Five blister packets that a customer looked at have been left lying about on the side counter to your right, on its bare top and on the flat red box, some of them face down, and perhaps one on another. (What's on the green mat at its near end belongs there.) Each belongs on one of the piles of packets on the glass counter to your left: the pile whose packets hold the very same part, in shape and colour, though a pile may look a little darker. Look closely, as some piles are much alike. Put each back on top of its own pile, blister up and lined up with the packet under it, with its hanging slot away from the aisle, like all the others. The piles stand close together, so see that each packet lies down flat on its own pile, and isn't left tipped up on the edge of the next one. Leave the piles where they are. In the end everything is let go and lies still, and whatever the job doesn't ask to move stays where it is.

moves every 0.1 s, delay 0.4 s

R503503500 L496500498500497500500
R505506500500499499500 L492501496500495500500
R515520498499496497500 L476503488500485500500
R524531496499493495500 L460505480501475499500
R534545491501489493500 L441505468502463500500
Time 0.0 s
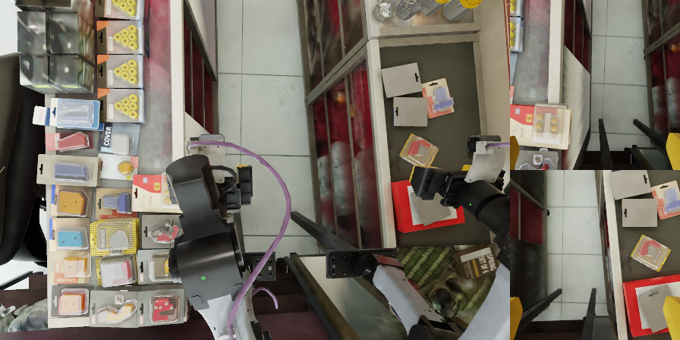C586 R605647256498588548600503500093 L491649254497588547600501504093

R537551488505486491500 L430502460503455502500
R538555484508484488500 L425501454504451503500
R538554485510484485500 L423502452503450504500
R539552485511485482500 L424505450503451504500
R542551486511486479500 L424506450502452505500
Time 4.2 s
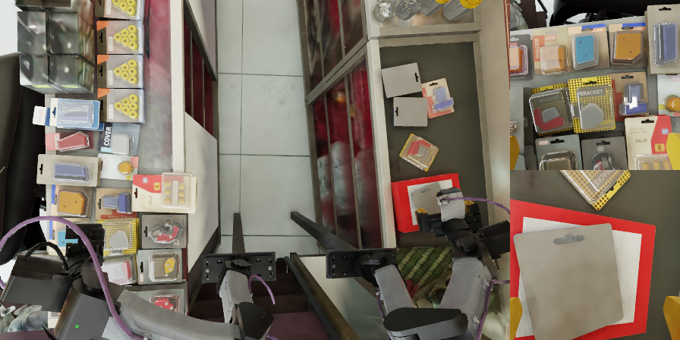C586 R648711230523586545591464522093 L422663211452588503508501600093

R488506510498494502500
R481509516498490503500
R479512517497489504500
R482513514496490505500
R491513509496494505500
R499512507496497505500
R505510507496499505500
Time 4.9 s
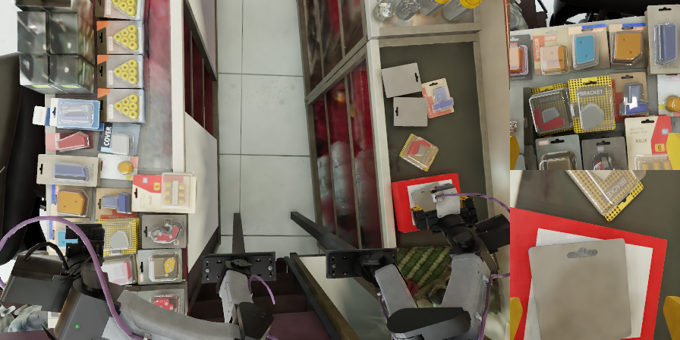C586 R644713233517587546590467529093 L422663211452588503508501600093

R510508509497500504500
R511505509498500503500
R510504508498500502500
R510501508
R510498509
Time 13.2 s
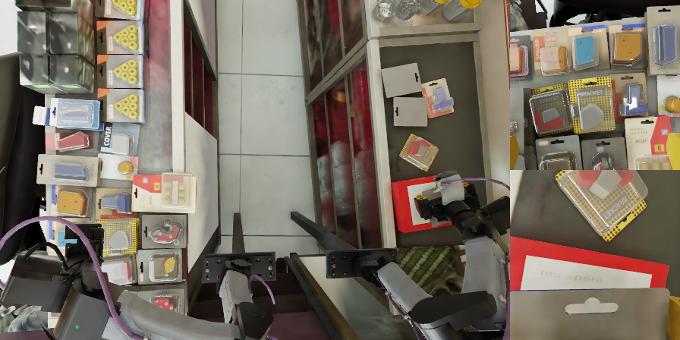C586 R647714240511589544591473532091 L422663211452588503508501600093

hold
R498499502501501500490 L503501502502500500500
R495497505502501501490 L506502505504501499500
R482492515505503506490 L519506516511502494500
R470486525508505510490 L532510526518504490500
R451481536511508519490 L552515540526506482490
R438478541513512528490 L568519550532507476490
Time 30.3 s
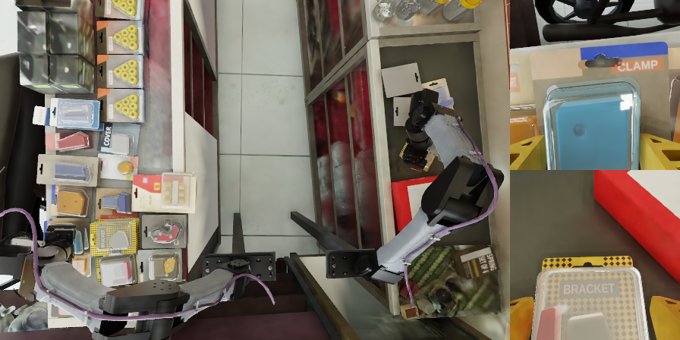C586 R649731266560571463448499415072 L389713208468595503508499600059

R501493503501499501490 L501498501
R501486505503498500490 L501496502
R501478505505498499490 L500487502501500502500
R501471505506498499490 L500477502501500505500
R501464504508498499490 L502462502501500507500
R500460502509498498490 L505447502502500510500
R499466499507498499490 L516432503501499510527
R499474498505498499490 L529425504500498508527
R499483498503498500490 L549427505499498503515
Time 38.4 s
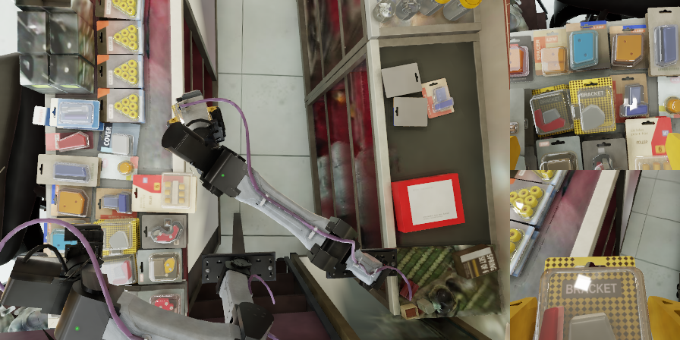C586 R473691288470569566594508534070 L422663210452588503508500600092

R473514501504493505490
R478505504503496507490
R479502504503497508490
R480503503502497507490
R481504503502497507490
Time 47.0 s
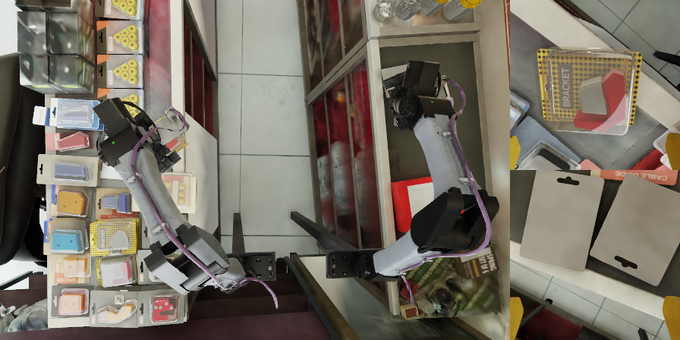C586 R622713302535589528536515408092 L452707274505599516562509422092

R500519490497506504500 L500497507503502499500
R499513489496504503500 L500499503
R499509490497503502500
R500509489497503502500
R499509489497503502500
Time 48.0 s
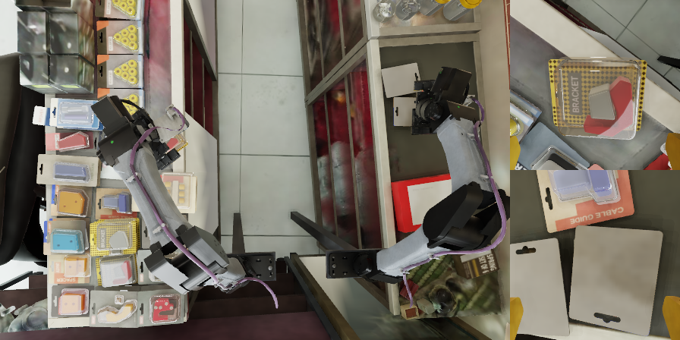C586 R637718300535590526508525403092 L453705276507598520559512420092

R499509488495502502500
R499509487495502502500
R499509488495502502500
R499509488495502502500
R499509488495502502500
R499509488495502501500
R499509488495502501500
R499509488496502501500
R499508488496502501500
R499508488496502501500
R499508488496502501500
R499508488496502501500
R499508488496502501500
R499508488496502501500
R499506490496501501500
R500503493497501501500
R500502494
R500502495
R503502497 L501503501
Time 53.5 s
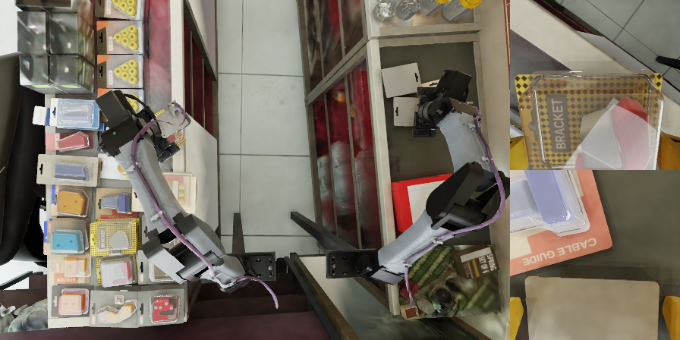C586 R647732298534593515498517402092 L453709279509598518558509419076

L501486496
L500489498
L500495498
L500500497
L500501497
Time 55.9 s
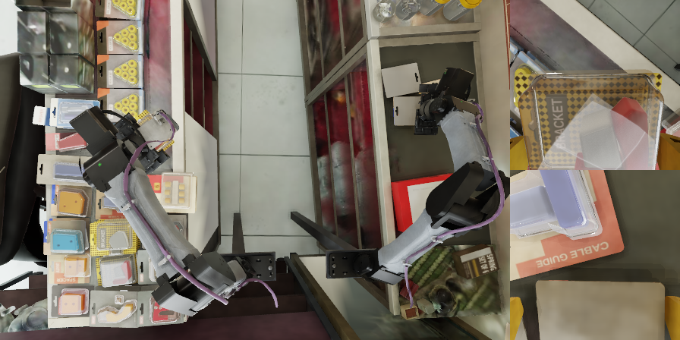C586 R648731300535592517498519402092 L447688272502594534565525428076

R500508501 L475503423504481498490
R500507500 L479508422503481500490
R500506499 L481510422502480502490
R501504498 L483512422500480505490
R501503498 L483513422499480507490
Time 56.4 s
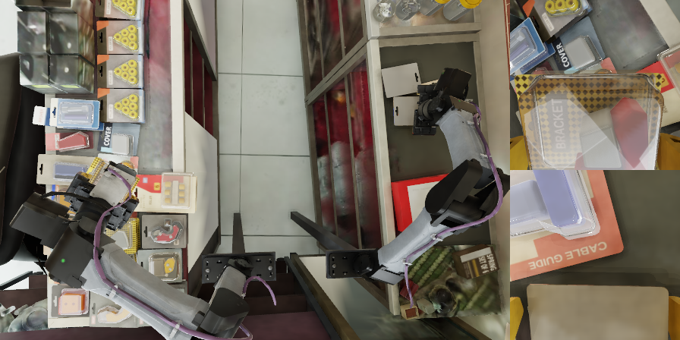C586 R648734300534593516498518402092 L431677242489590543583532455076

R501503498 L483516426497481509490
R500503498 L482518430496482510490
R500503498 L484519447495487508490
R500503498 L484519459495491506490
R500503498 L484514476495497505490
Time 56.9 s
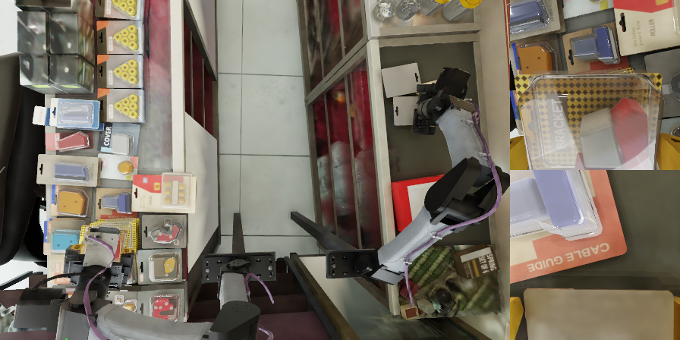C586 R648735301534593516498517402092 L426683207479591537595528486076

R500503498 L485511485496499504490
R500502498 L486508491497500503490
R501501498 L487508492497500502490
L488508493497500502490
L488508493497500502490
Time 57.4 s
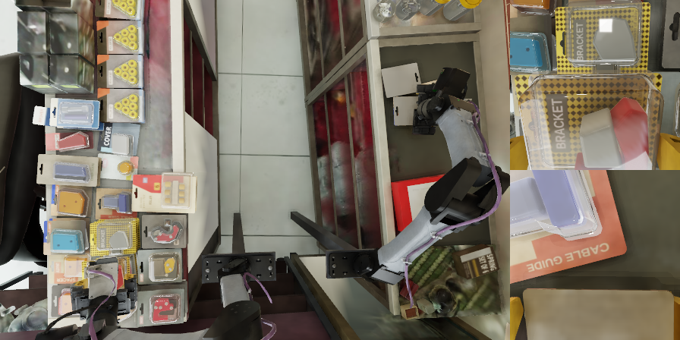C586 R648735301534593515498517401092 L425689190471591531595530502076

L488508493497500502490
L488508493497500502490
L489508493497500502490
L490507494
L492506495
L493506495
L493506495
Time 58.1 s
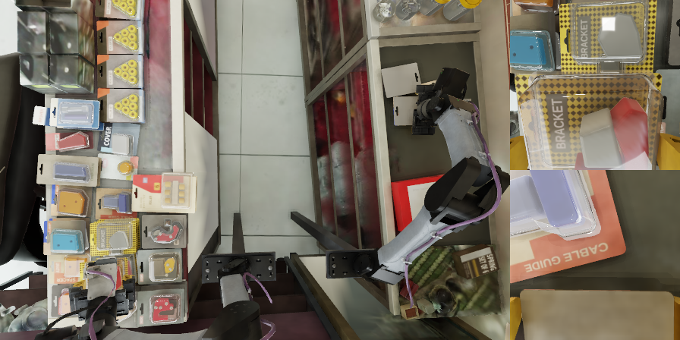C586 R648735301534593515498517401092 L424690190470591530595531502076

L493506495
L493505495
L493505495
L493505495
L493505495
L493506495
L494505496
L495503497
L497502498
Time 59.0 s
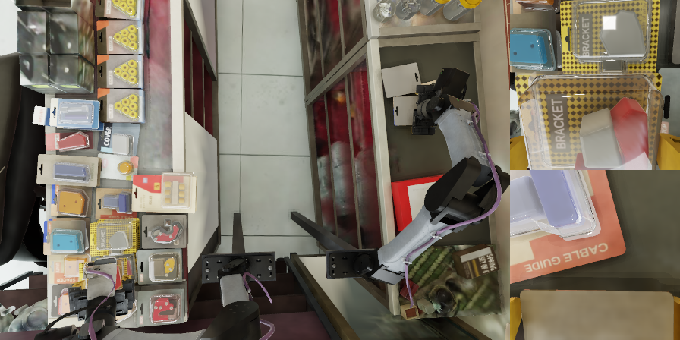C586 R648735301534593515498517401092 L424690189469591529595532502076

L497502498
L498502499
L498502499
L498502499
L498502499
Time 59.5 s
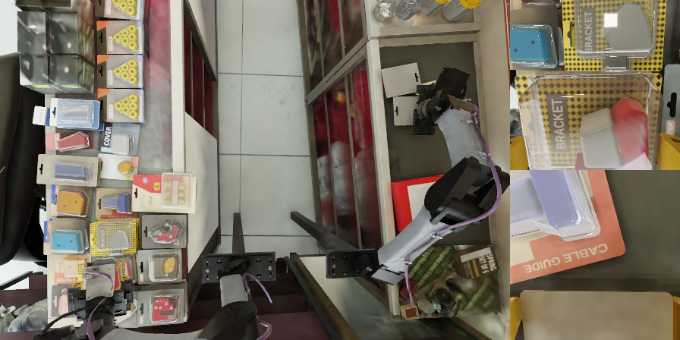C586 R648735300534593515498517401092 L422691189469591529595532501076

R499501500500500501484 L499504500500500499490
R499501500500500501484 L501507501501500497490
R499501500500500501489 L503515501501500494490
R499500500500500501489 L504522502502500491490
R499500500500500501489 L504526502502500490490
L503526502502500490490
L503521502501500492490
L502516502501500494490
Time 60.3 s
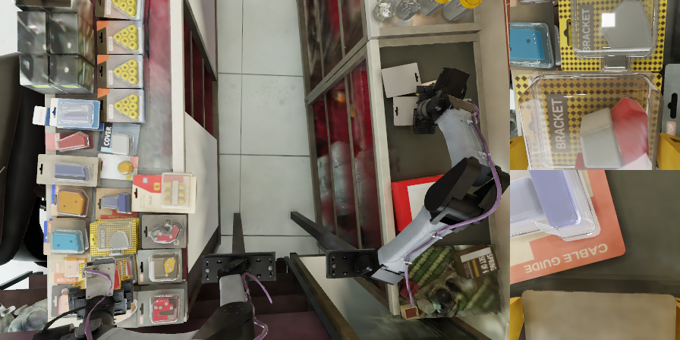C586 R648735300534593515498517401088 L422693188470591529595530501076

L502510501501500496490
L502507502501500496490
R500489503502500500490 L502504501501500497490
R501478506505500499490 L502502500501499498490
R500472505506500499490 L502500497501497498490
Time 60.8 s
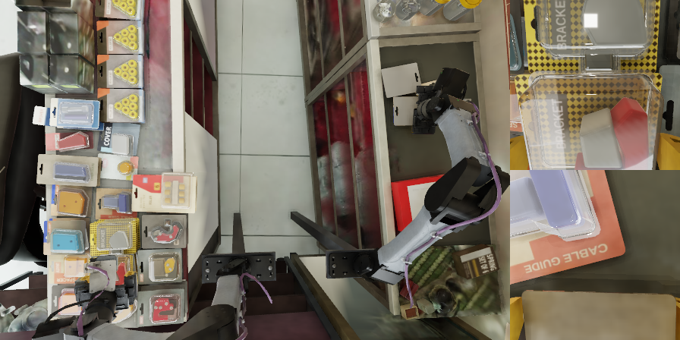C586 R648735300534593515498517401088 L423702188482594530598519502076

R500467504506500498490 L502500495501496499490
R500460503507500498490 L502500495501496498490
R500455503508500498490 L502500496501496498490
R501458503508500498490 L503500499501497498490
R500464502507500498490 L502500500501497498490
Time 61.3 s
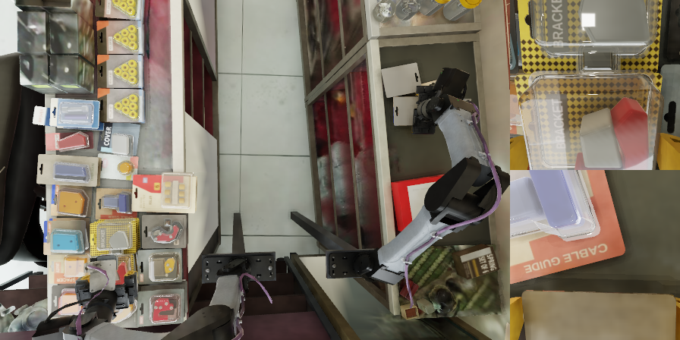C586 R648735300534593515498517401088 L423704188483594530598517502076

R500473502506500499490 L502500501501498498490
R500478502505500499490 L502500501501498498490
R501478504505500499490 L502500501501498498490
R501477505505500499490 L502500501501498498490
R501477505505500499490 L503500501501498498490
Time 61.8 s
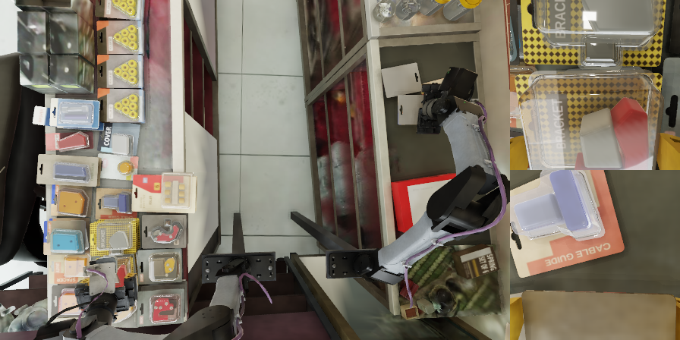C586 R648728300536592518499520402088 L423704186482594530598518504076

R501477506505500499490 L502500501501498498490
R501477506505500499490 L502500501
R501477506505500499490 L502500501
R501477506506500499490 L502499501
R501477506506500499490 L502499501
R501478506505500499490 L502500501
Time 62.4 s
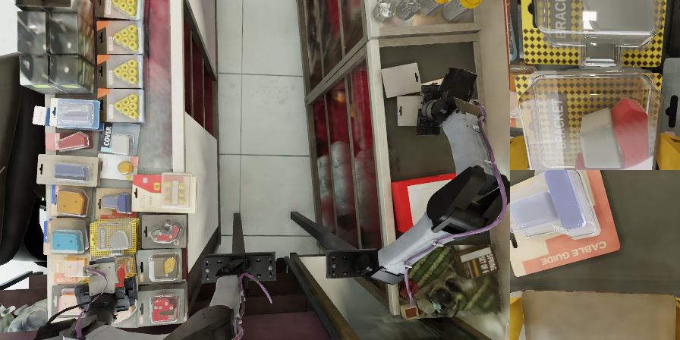C586 R647728299535592518499520402088 L423704186482594530598517505076

R500481505505500499490 L502499501
R500484505504500499490 L502499501
R500484505504500499490 L502499501
R501484504504500499490 L502499501
R501484504504500499490 L502499501
R501484504504500499490 L502500501
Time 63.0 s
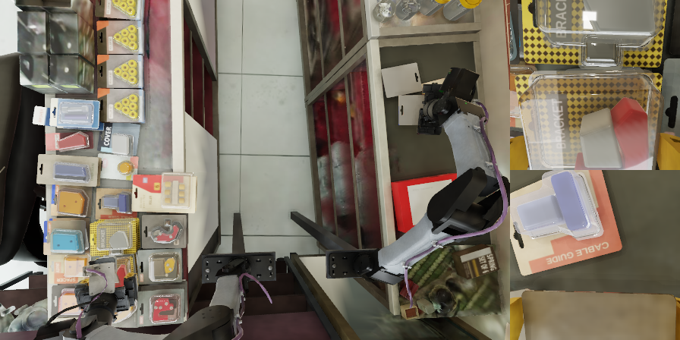C586 R648727300536591519499521402088 L423704186482594530598517505076

R501484504504500499490 L502499501
R501484504504500499490 L502499500
R501485504504500499490 L502499500
R500490503 L502499501
R500497501 L502499501
R500502499 L502499500
R500503498 L502499501
R499503499 L502499501
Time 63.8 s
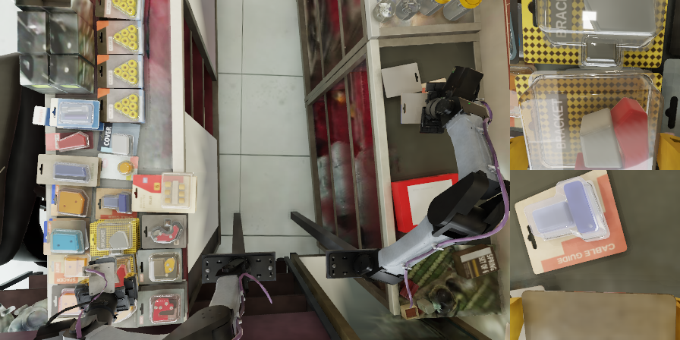C586 R648723301537590522499524403088 L423704186482594530598517506076

R495502498499499503490 L502499501500500499517
R492500497499499504490 L502499501500500499517
R477492493500497512490 L502499500500500499515
R463483490501495519490 L502499500
R443471486501494528490 L502499501
R428465483501493535490 L502499501
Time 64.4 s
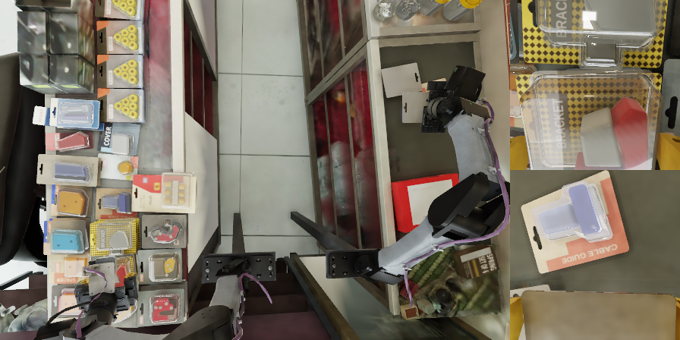C586 R648722301537590522499524403088 L423704186482594530598517506084

R414464480500493539490 L502497500500500500500
R407464478499493542490 L502494500500500501500
R405464476497493543490 L501484500499500505500
R405464473495493544490 L500475500499500508500
R407461471493493544490 L499460505499500514500
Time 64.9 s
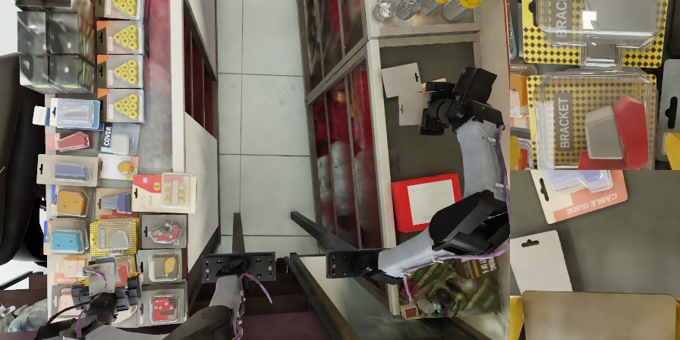C586 R635711298514595528500528404088 L423704186482594530598517506092

R408457470492493544490 L499448509499501519500
R410452468491493544490 L499444527504502522500
R412447468490493544490 L499446542509504523500
R416442465489493544490 L502452567517508521500
R418438463487493545490 L504455580523510520500
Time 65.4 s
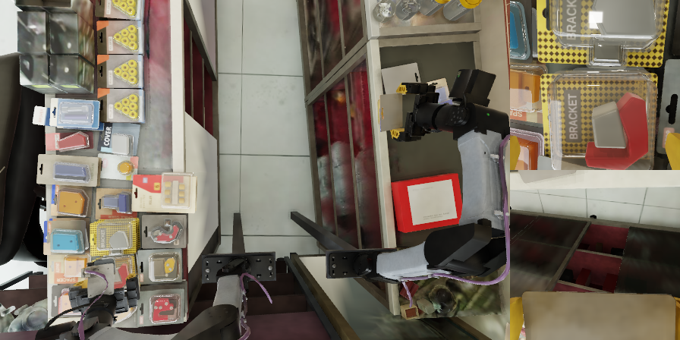C586 R604696292469591529498529404088 L422699186476593529597523506092

R423434461484492546490 L509454587528511519500
R426431459481492547490 L513452588531512517500
R437435463480493543490 L520451588534513514500
R447437467481494540490 L525450587535514511500
R464449476484496532490 L534452584536516506500
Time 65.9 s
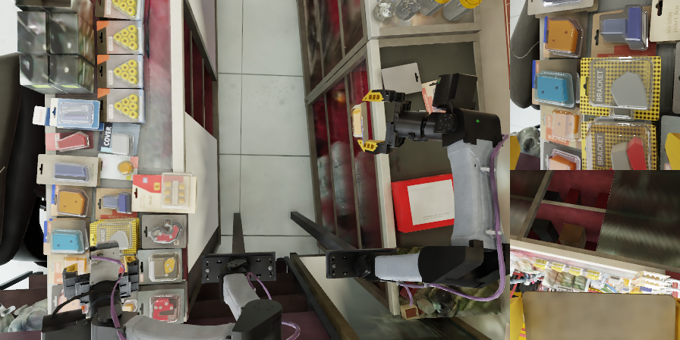C586 R575678282430570518497522402088 L426682205460581543590543504092

R476459484487498525490 L541450582537518503500
R486472491489499518490 L549450577537520499500
R490478495492500513490 L556450573536522496500
R492482497493500510490 L563450567535524492500
R493484498494500509490 L569450561534526490500
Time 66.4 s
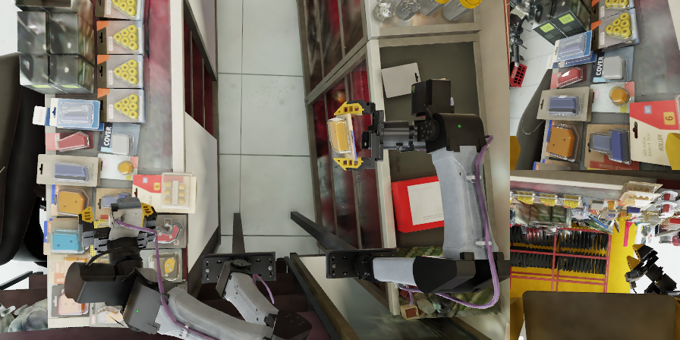C586 R555662271408539501502508400088 L439672238467558575589546504092

R493485498494500509490 L576450552532528487500
R494485498495500509490 L581449545530530485500
R494485498495500509490 L586449535527534483500
R494486498495500508490 L589453528524537482500
R494486498495500508490 L592459516520540482500
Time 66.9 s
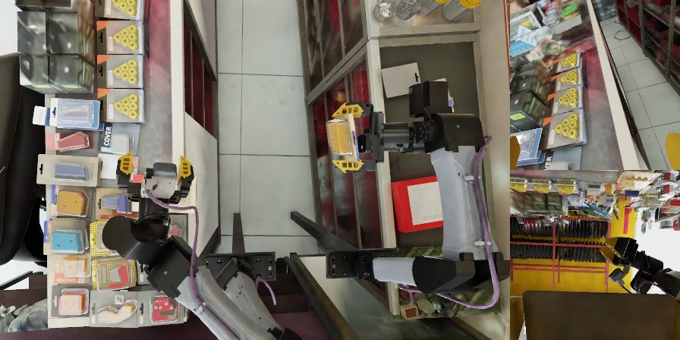C586 R553660270406534500501504400088 L464664265501531595595529490092

R494486498495500508490 L595461505518543483500
R494486498495500508490 L596463490516546487500
R494486498495500508490 L596466480515548490500
R494486498495500508490 L583473471513545494500
R494487499495500507490 L571479466512541498500
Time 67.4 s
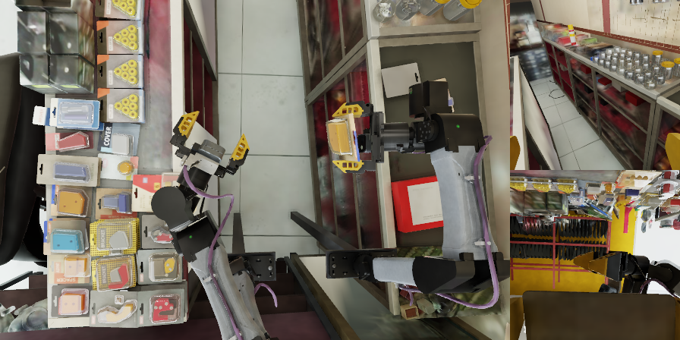C586 R553660270406533500501504400088 L499654278548504587587507451092

R496489500496500506490 L547482470512529501500
R498493501498500504490 L531482475512519502500
R499497501498500503490 L516482483512510502500
L509484489511505502500
R499499502 L506487493509503501500
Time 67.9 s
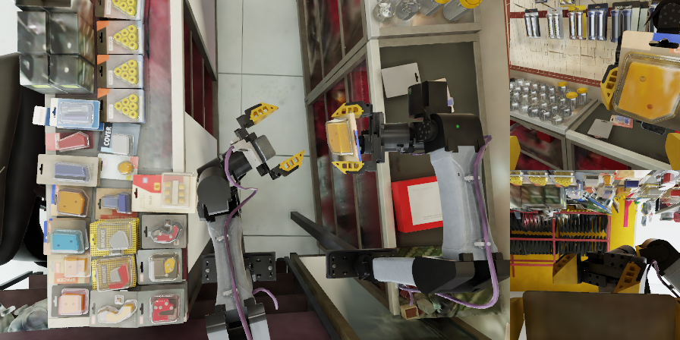C586 R552657269404529499501502400088 L531650273587490547547497412092

R499500502 L505488496508501501500
R499500502 L504488497508501501500
R499500502 L504488497507500501500
R499500502 L504488498507500501500
R499500502 L504488498507500500500
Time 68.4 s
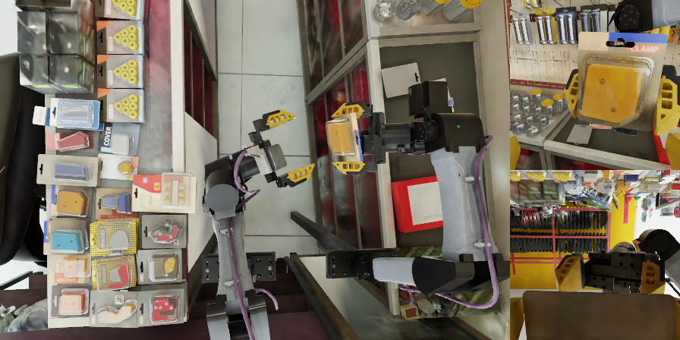C586 R552656269404528499501501400087 L536649268593489536536501407092

R499500502 L503488498507500500500
R500501502 L503488498507500500500
R500502502 L503488498508500501500
R500502502 L503489498508500501500
R500502502 L503489498508500501500
R500502502 L503489499507500501500
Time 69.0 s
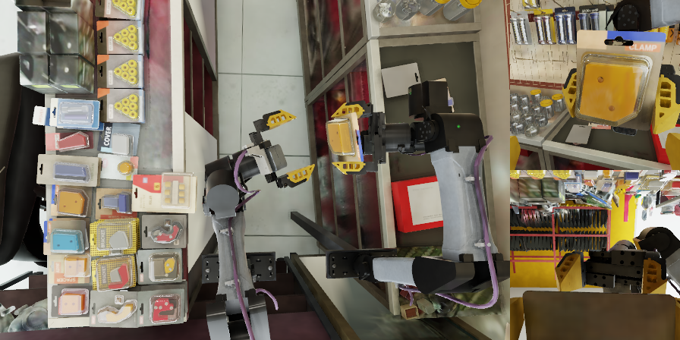C586 R552656269404527499501501400087 L536649268593489535536501407092

R500503502 L503489499508500501500
R500503502 L503489499508500501500
R500503502 L503489499507499500500
R500503502 L503489499507499500500
R500503502 L503489499508499500500
R500503502 L503489499508499500500
R500503502 L503489499507499500500
R500503502 L503489499507499500500
R500502502 L503489499507499500500
L503489499507499500500
L503489499507499500500
